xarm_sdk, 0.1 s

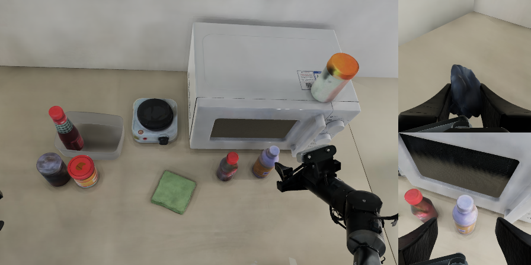R 291 -323 191, 73 24 -64, 32 -95 0, 69. L 234 463 139, 70 50 -50, 58 -81 0, 28. Camera 0 -4 881, 48 -11 -87, -5 -99 10
right.set_servo_cartesian([291.0, -323.4, 191.4, -180.0, -49.9, 18.5])
right.set_gripper_position(591)
left.set_servo_cartesian([234.4, 463.5, 139.3, 179.8, -59.7, 35.8])
left.set_gripper_position(242)

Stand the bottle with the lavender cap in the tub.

right.set_servo_cartesian([292.0, -322.5, 189.6, -179.5, -49.8, 18.1])
left.set_servo_cartesian([234.4, 463.4, 139.3, 179.8, -59.7, 35.9])
left.set_gripper_position(0)
